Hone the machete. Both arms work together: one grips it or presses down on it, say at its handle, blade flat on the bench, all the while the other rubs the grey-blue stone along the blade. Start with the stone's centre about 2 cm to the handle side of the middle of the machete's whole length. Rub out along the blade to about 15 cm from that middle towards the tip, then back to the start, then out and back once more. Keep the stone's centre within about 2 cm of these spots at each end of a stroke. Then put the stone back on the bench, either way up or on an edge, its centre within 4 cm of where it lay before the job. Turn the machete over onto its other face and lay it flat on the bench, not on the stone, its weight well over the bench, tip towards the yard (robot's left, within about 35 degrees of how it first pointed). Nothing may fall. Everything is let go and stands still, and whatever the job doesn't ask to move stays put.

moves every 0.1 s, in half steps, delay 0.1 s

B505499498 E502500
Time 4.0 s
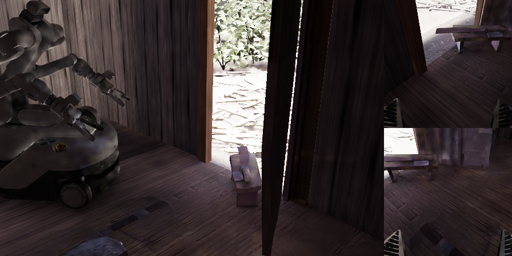C519 R389647645576565497494502400119e247600676 L401646778578562493491501400119e255596795 E500539

B510498500
B514497501
B518495501
B520495501
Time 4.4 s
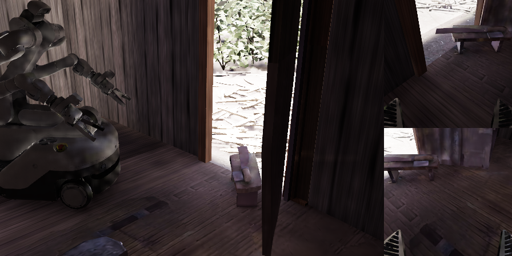C519 R391647645576565497494502400119e249600675 L403646778578562493491501400119e256596795 E500539

B521494501
B521494502
B521494502
B521494502
